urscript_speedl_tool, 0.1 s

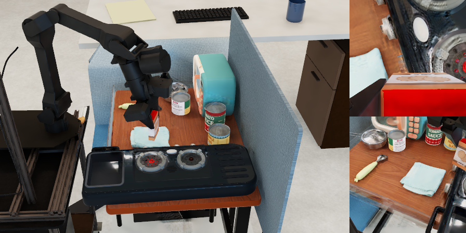R -62 677 928, 31 95 -8, -23 0 -97, 44. Camera 820, 0 58 81, 100 0 0

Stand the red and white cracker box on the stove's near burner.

speedl(in_tool([-0.020, 0.184, 0.007, 0.16, 0.01, -0.51]), a=5)
rq_move(155)
